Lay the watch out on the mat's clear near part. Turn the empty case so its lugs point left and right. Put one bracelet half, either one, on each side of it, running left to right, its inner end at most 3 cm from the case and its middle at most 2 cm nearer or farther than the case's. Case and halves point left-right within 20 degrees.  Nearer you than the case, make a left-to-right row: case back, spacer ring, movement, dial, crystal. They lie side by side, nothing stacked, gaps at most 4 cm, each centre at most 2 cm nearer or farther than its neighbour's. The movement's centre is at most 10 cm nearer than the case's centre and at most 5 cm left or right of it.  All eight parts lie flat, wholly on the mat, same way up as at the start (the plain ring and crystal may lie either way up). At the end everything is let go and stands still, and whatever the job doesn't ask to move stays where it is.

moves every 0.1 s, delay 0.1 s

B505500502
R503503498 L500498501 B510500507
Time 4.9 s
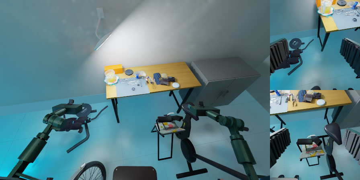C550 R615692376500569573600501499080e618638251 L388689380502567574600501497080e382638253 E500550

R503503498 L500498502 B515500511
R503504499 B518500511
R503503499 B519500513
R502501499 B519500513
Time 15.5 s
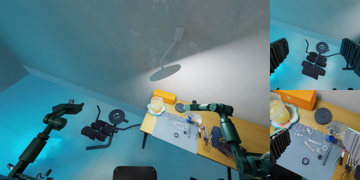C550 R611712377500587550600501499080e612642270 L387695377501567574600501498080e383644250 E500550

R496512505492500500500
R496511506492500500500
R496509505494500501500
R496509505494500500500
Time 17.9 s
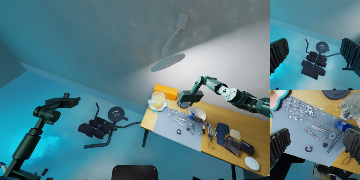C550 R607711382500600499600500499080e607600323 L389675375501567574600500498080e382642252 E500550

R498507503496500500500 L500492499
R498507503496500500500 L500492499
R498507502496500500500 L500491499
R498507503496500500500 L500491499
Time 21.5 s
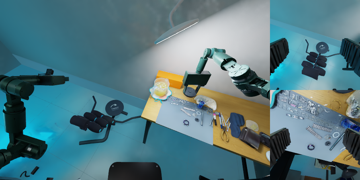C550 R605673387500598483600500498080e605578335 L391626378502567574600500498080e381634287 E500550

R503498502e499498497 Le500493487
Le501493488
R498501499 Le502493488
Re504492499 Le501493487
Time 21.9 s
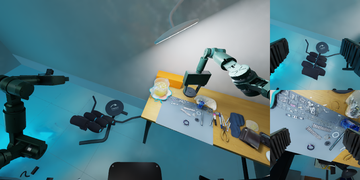C550 R606673387500598483600500498080e605578335 L391626378502567574600500498080e381634287 E500550

R502499502e498498497 Le501493487
Le502493487
Le502493487
Re505491499 Le501492486
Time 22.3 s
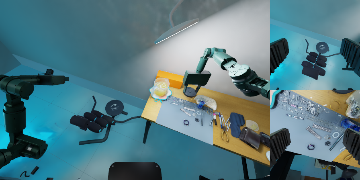C550 R605672387500598483600500498080e605577335 L391626378502567574600500498080e381634287 E500550

R503498502e499497497 Le500492486
Le502492486
R498500499 Le502492487
Re505491499 Le501492486
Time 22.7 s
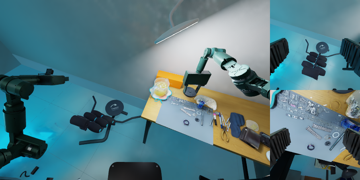C550 R605672388500598483600500498080e605578335 L391626378502567574600500498080e381634287 E500550

R503498502e499498497 Le501492485
Le502492486
R499500498 Le502492487
Re505491499 Le500492487
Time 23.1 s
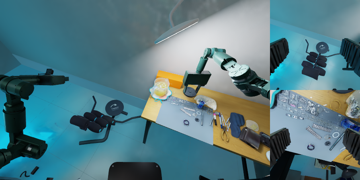C550 R605672387500599483600500498080e605578335 L391626378502567574600500498080e381634287 E500550

R502498501e499497497 Le500492487
Le502493488
R498501499 Le502494489
Re505493499 Le500494488
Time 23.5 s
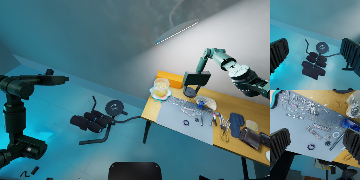C550 R603672384500598483600500499080e603577331 L389625373501567574600500498080e380633281 E500550

R503499502e499499497 Le500494487
Le502494487
R498501499 Le502493489
Re504492499 Le501493489
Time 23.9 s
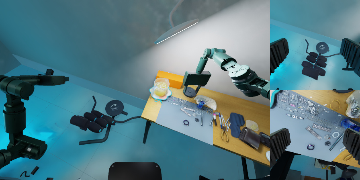C550 R605673387500598483600500498080e605578335 L391626378502567574600500498080e381634287 E500550

R502499502e498498497 Le501493486
Le502492486
Le502492488
Re505491499 Le501492488
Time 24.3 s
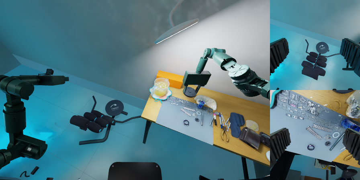C550 R605673387500598482600500499080e605578335 L391626378502567574600500498080e381634287 E500550

R503497502e499497497 Le500492487
Le501492487
R498501499 Le502493488
Re505492499 Le501493488
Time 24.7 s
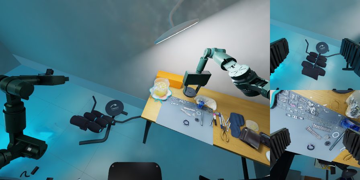C550 R605673387500598482600500499080e605578335 L391626378502567574600500498080e381634287 E500550

R503498502e498498497 Le500493486
Le502493486
R498500498 Le502492488
Re504492499 Le500492488
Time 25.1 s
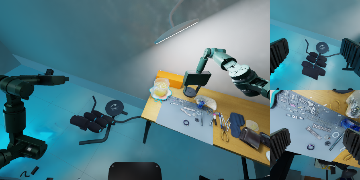C550 R605673387500598482600500498080e605577335 L391626378502567574600500497080e381634287 E500550

R502498501 Le501493489
Le502494489
R498503499e504494499 Le501494488
R502501500e499500497 Le500494488
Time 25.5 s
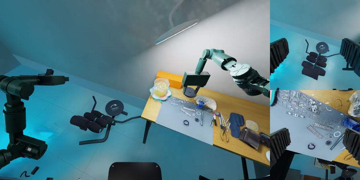C550 R603672384500598482600500499080e604576332 L389625373501567574600500498080e380633281 E500550

Le502494487
Le502493488
Re504492499 Le501493489
R502498502e498498497 Le500493488
